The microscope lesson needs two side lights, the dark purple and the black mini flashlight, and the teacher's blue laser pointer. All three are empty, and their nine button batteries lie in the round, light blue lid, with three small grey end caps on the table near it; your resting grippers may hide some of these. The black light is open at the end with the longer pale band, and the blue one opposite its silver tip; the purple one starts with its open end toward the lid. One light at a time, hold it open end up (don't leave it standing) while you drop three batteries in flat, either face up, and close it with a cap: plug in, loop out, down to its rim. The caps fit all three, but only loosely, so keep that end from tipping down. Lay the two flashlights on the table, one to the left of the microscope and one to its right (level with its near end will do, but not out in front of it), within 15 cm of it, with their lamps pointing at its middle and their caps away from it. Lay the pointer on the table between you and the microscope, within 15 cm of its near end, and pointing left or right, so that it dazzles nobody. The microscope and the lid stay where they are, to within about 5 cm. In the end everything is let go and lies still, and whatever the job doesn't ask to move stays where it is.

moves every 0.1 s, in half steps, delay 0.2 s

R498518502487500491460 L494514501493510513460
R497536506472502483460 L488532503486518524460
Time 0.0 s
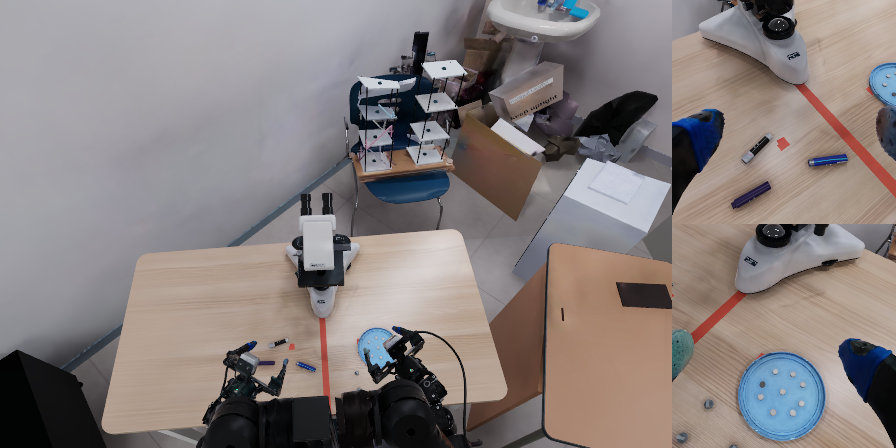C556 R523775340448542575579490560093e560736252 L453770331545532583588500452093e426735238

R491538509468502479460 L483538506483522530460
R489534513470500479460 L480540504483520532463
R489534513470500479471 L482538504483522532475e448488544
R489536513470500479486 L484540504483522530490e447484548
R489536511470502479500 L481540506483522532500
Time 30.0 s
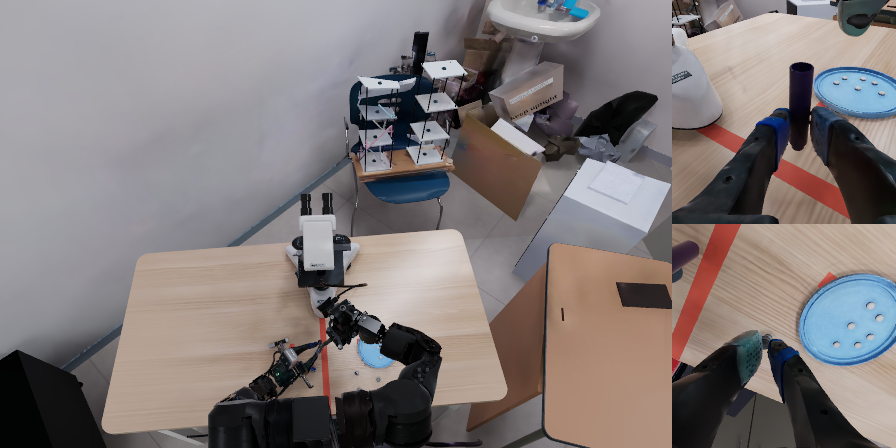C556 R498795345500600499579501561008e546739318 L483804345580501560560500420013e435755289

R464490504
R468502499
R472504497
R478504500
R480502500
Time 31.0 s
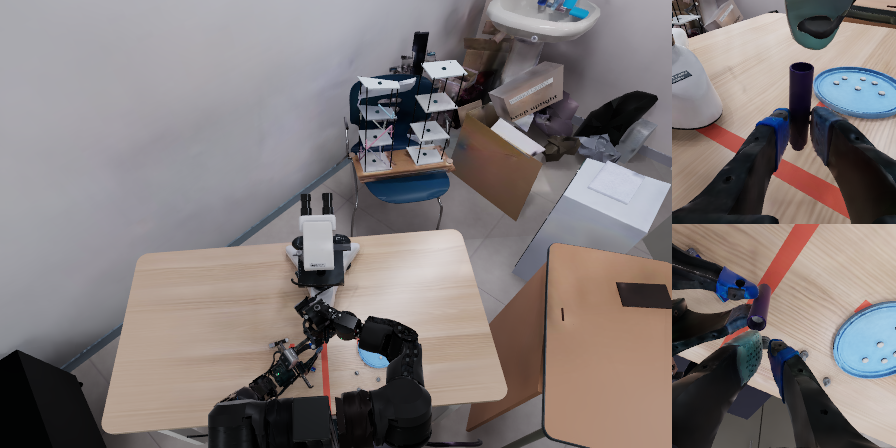C556 R484794344500600499579501562008e535738323 L483804345580501560560500420013e435755289

R494502501
hold
R496498502
hold
hold
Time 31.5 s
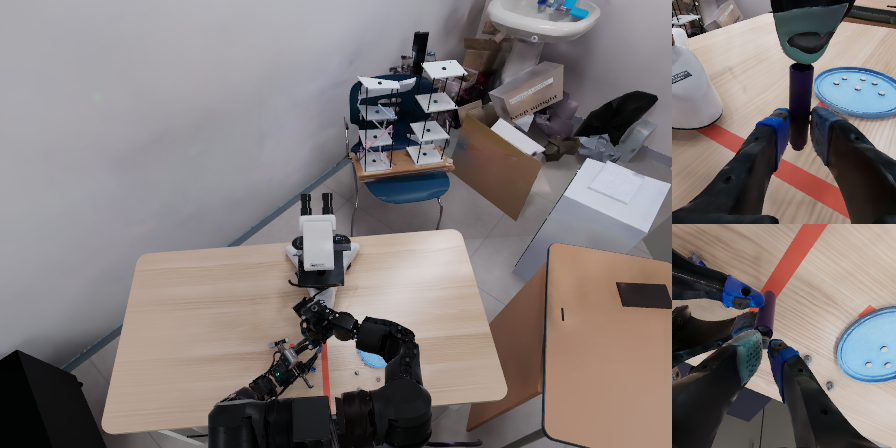C556 R483795344500600499579500562008e533738323 L483804345580501560560500420013e435755289

hold
hold
hold
R496498500
R494498503
R496498502
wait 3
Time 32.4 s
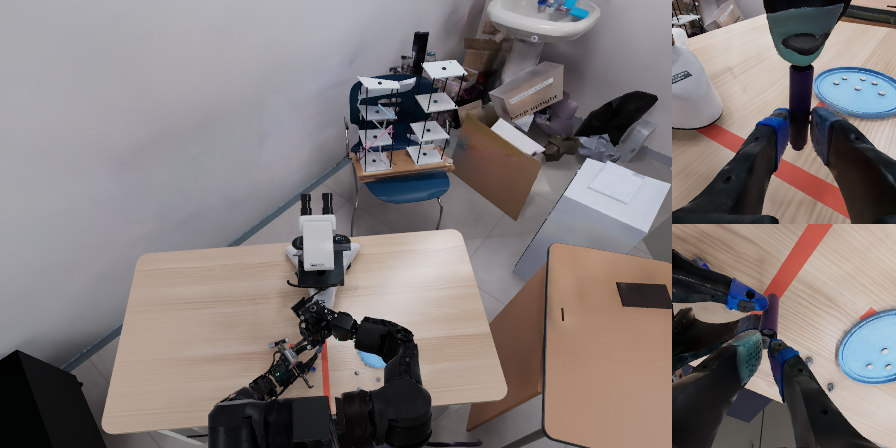C556 R482795344500600499579500562008e533738323 L483804345580501560560500420013e435755289

hold
hold
R502500504
R502500504
R502500504
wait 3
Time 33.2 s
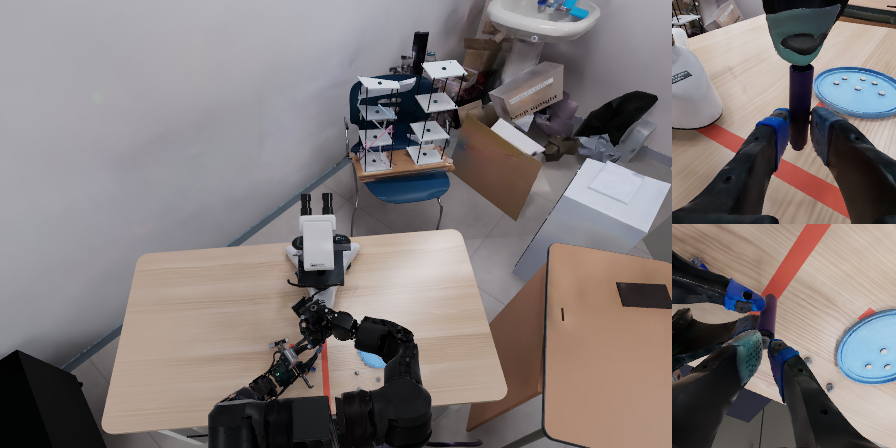C556 R482795345500600499579500562008e533738323 L483804345580501560560500420013e435755289

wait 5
R500500500498502500507
R500500500498502500507
R500500500500500500505
hold
hold
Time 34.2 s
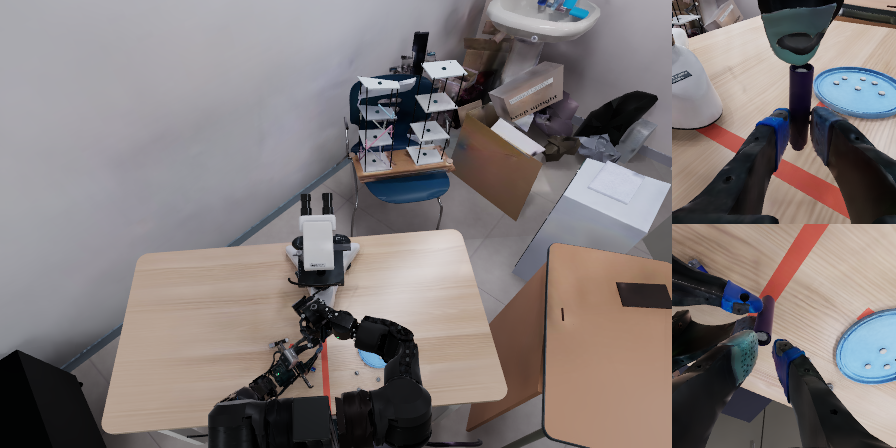C556 R482795345500600499579500561013e533738323 L483804345580501560560500420013e435755289

hold
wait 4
R530502495500508500507
R559502490500514500507
R561504491500514498500
R550516476498512500500
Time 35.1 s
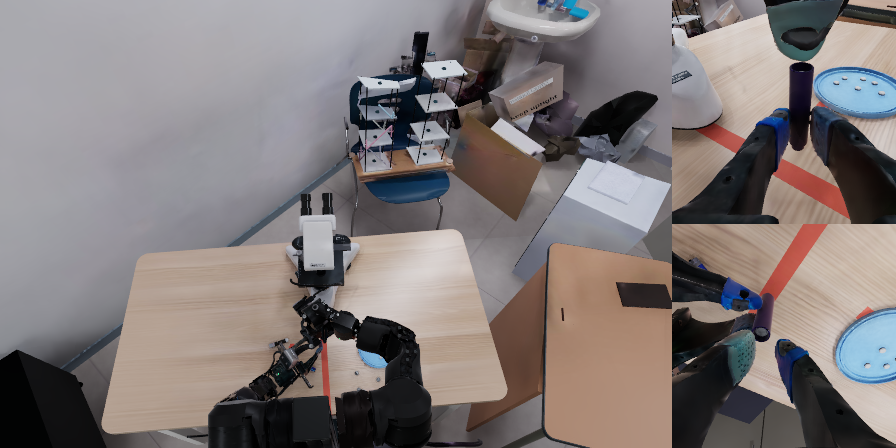C556 R485794345500600500580501560018e535738322 L483804345580501560560500420013e435755289

R542528463498512502500
R542532463498512500500
R544534463498514498500
R544536463500514500500
R544534463500512500500
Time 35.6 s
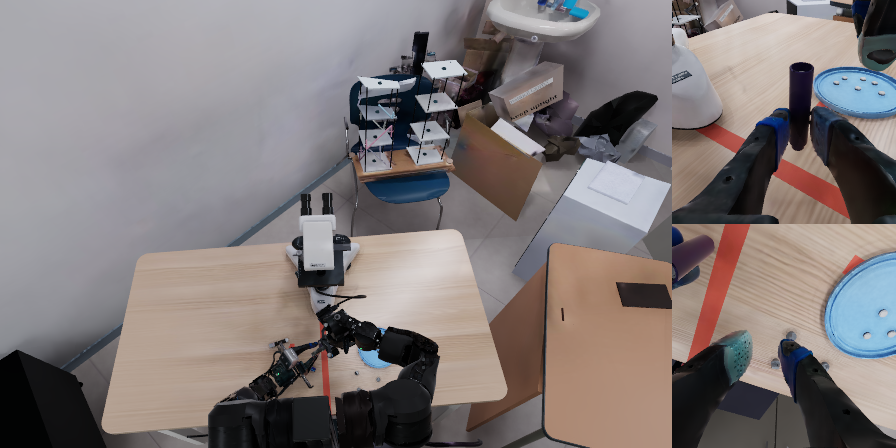C556 R497800339500600499586501550020e547740316 L483804345580501560560500420013e435755289

R539532468500512500500
R529530475500510500500
R529530475498508500500e516516460
R524524481500508500500e512514464
R518518484500508500500
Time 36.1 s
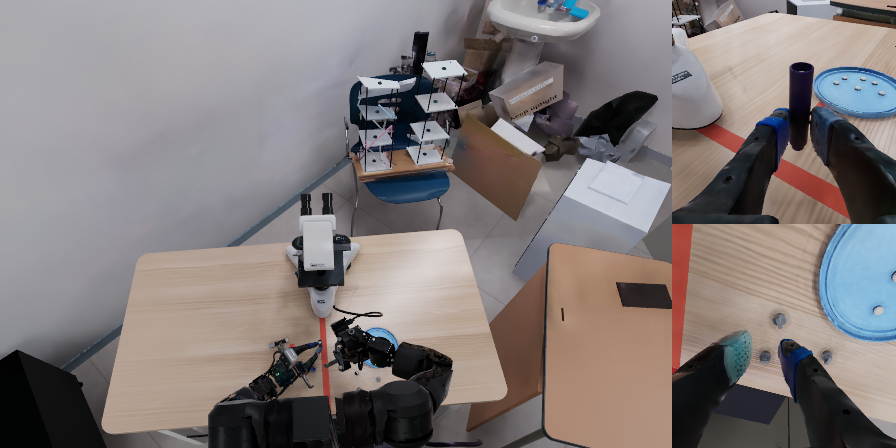C556 R506808332500600499591501542020e554743308 L483804345580501560560500420013e435755289

R509516491
R504516498
R504518500
R504518500
R500516498e490514485
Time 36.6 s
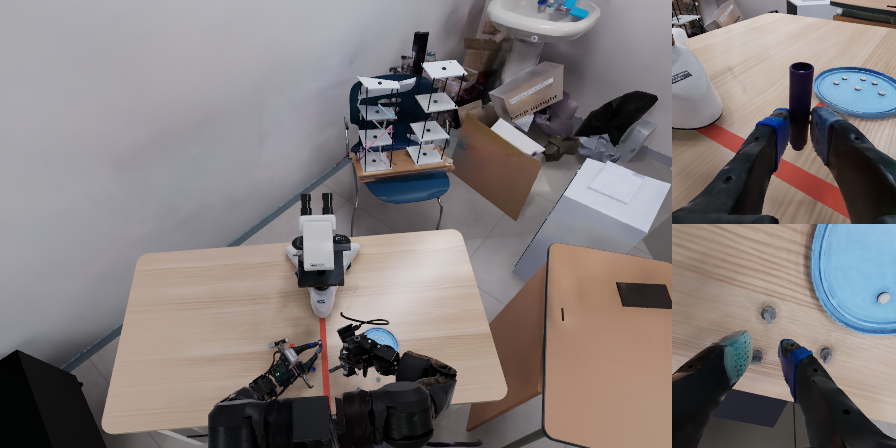C556 R509812330500600499592500539020e556745303 L483804345580501560560500420013e435755289

R500516498e488516483
R499512494
R501506494
hold
hold
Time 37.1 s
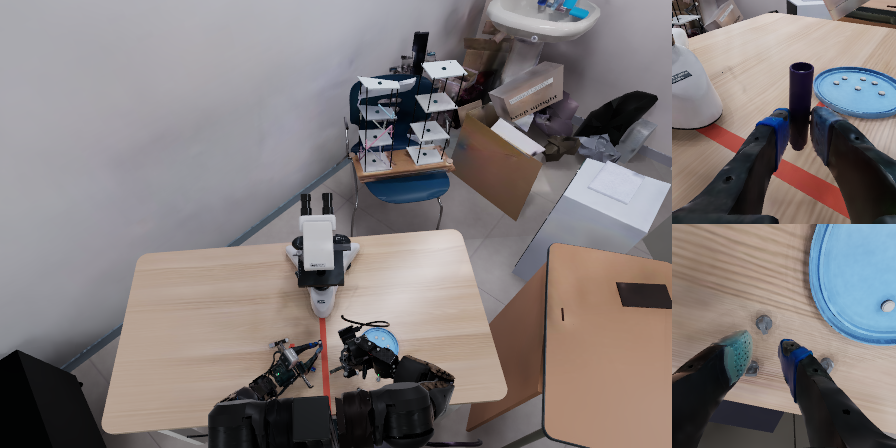C556 R510815330500600500592500538020e554747301 L483804345580501560560500420013e435755289

hold
R500512496
R499520494
R499522494
R500520496
R500518498
R500512498
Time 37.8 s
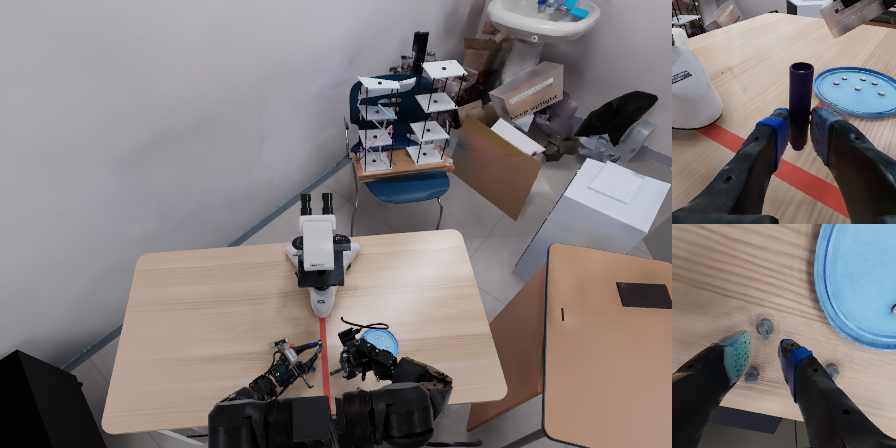C556 R509818329500600499592500538020e553748300 L483804345580501560560500420013e435755289

R500512498e488512485
R500514500e486512485
R499512494
R502506498
hold
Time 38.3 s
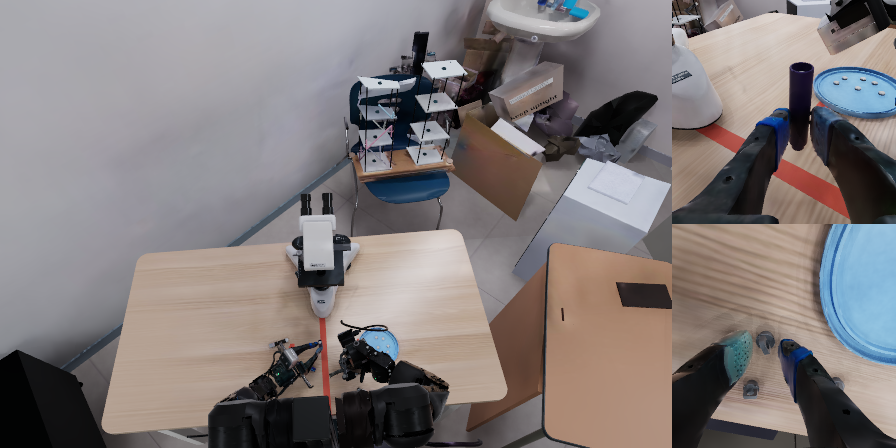C556 R509821329500600500592500539020e551749298 L483804345580501560560500420013e435755289

R500502500500500500479
R500500500500500500479
R500500500500500500489
R500500500500500500489
R500500500500500500489
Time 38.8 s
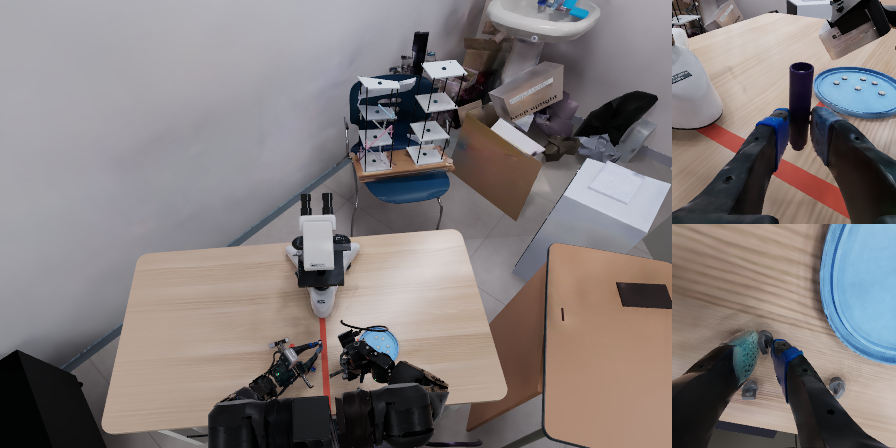C556 R509822329500600499592500538011e552749298 L483804345580501560560500420013e435755289

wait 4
R496456504511490507490
R495410509522482514490
R475394531530480517490
R459402549530480517490
R444410560528478519490e496498515
R441412571530478519490e488500519
R440436555524486514490
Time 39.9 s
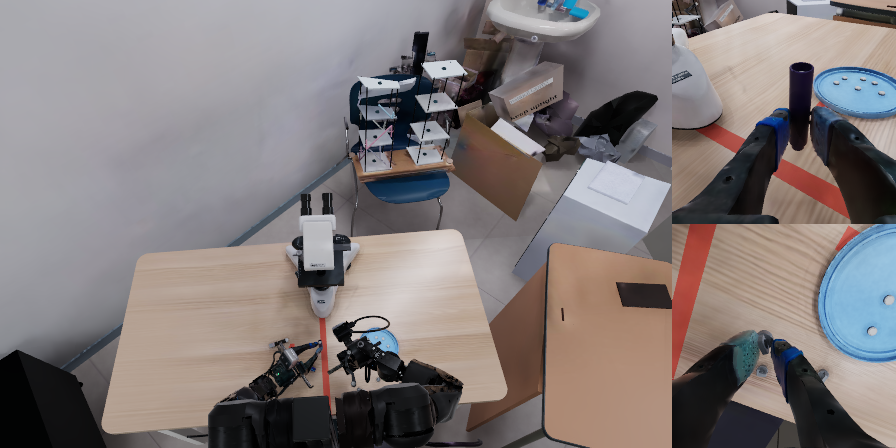C556 R504803335487598517586502552011e558746298 L483804345580501560560500420013e435755289

R439456535517488510490
R450472522511492507490
R471486511504494504490
R474498503
R475508497
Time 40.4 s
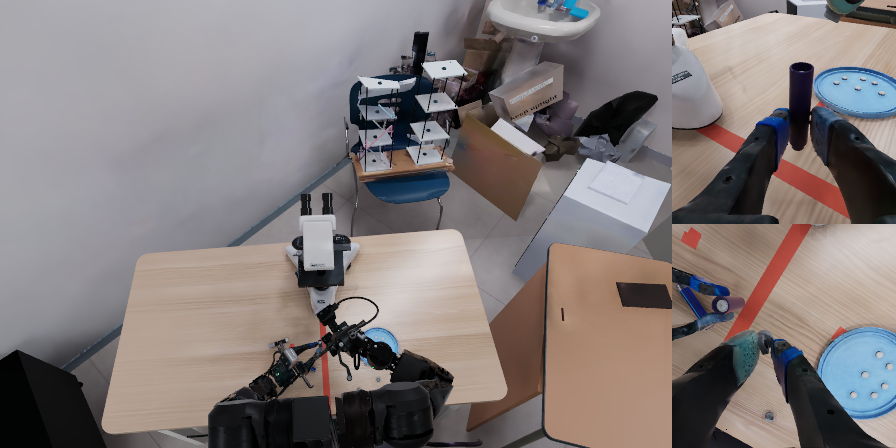C556 R491790346475592531580501561011e553747303 L483804345580501560560500420013e435755289

R471508493
R479508496
R484506498
R488506497
R490506497
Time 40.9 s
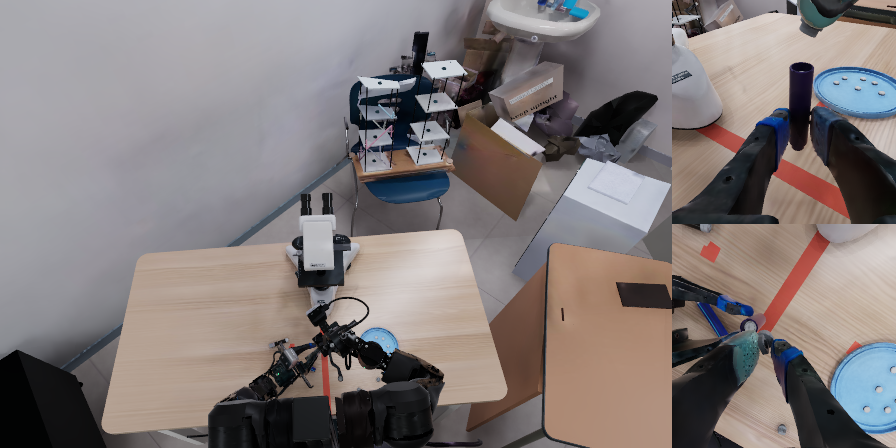C556 R485791345474592531579501562011e548748304 L483804345580501560560500420013e435755289

R492510497
R490512499
R492508499
R496504498
hold
